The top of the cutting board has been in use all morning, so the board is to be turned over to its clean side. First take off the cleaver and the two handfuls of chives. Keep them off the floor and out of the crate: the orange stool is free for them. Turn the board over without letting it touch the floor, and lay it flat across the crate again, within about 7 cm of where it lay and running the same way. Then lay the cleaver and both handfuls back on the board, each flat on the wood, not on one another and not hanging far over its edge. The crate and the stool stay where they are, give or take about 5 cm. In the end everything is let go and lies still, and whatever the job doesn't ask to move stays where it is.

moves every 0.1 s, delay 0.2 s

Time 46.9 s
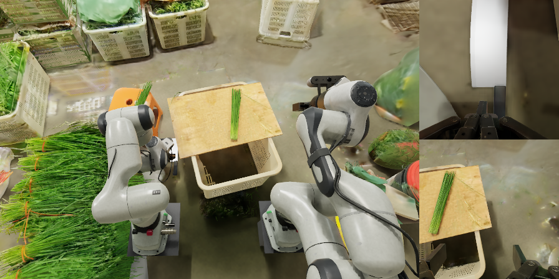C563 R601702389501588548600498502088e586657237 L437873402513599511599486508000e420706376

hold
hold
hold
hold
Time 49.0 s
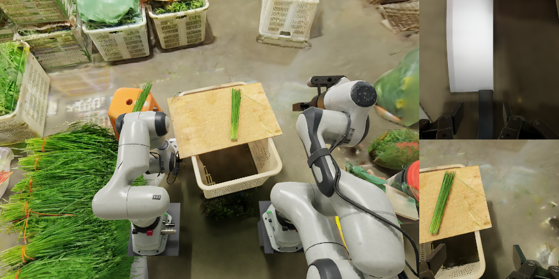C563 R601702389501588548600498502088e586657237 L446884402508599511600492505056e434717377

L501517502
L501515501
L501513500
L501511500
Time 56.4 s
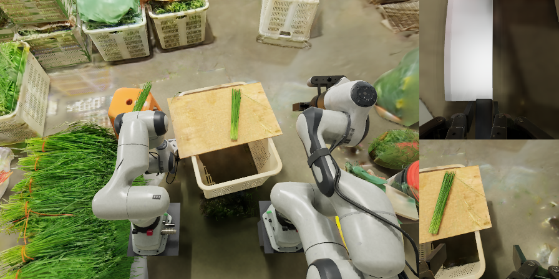C563 R601702389501588548600498502088e586657237 L443881404507599512600492504029e433715377

L500496499
L502498499
L503500499
L503500499
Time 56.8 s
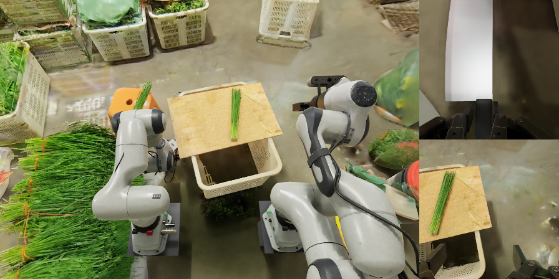C563 R601702389501588548600498502088e586657237 L442879404507599513600492503029e432712377

L503500499
L503500499
hold
hold
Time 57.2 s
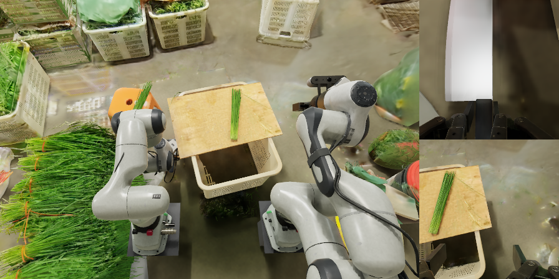C563 R601702389501588548600498502088e586657237 L442879404508599512600492502029e431712377

hold
hold
hold
hold
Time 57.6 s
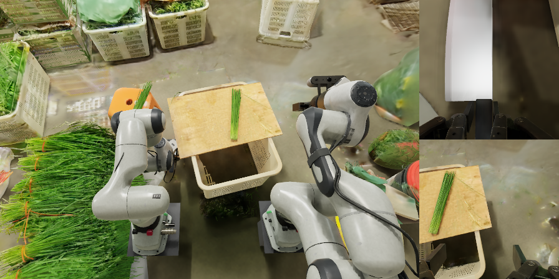C563 R601702389501588548600498502088e586657237 L443879404508599511600492501029e431712377

L498498500
L497496500
L493490499
L489484498
L485479498
L483476498
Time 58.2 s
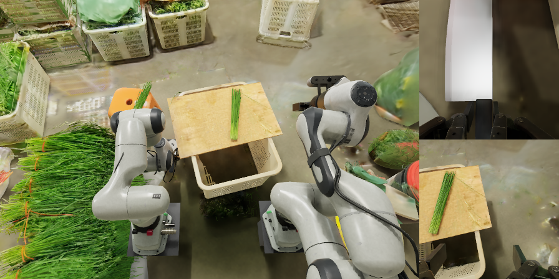C563 R601702389501588548600498502088e586657237 L442878403509599511600491501029e430710377

L482475498
L482475498
L485480498
L488483499
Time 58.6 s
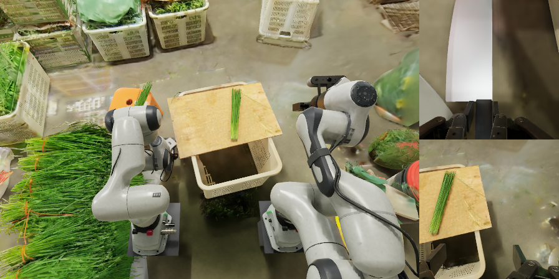C563 R601702389501588548600498502088e586657237 L438872403509599511600491503029e427705377

L491490499
L494494500
L495497501
L496499501
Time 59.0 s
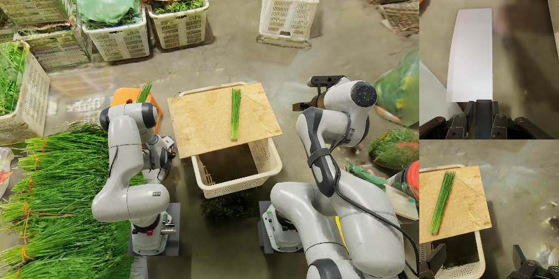C563 R601702389501588548600498502088e586657237 L436868402509599511599490503029e425701376

L495499501
L495499501
L496499502
L497499502
L497499502
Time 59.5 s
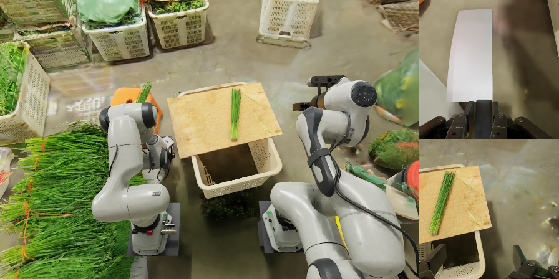C563 R601702389501588548600498502088e586657237 L436868402509599511600491502029e425701376

L498499502
hold
hold
hold
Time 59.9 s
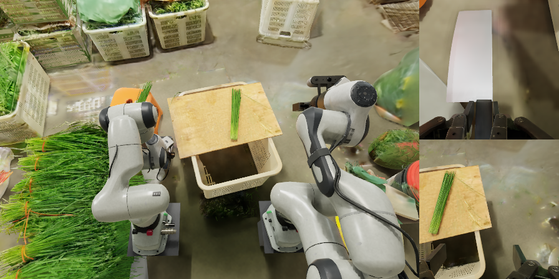C563 R601702389501588548600498502088e586657237 L435868403508599511600491502029e425700376

hold
L499498500
L497496500
L492491499
L488486498
L485481498
L484479498
L483478497
